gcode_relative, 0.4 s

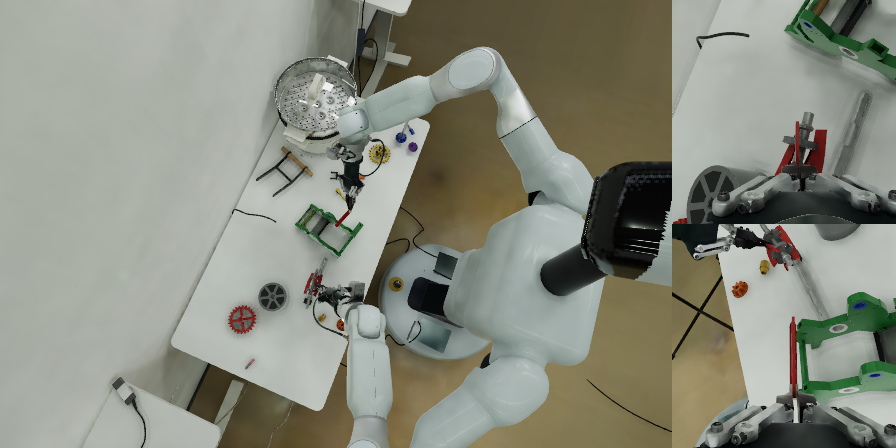R 468 -108 185, -23 62 -75, 81 -30 -50, 7. L 482 172 127, 62 -18 -77, -77 -34 -54, 2. Camera 390 213 1336, 9 -21 -97, -93 -37 0

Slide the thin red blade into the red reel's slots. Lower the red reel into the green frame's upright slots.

T1 G91 G1 X-0.2 Y-0.1 Z0.1 A0.0 B0.0 C0.0 S0.0
T2 G91 G1 X1.5 Y-31.6 Z10.2 A-1.5 B-0.8 C-8.5 S0.0
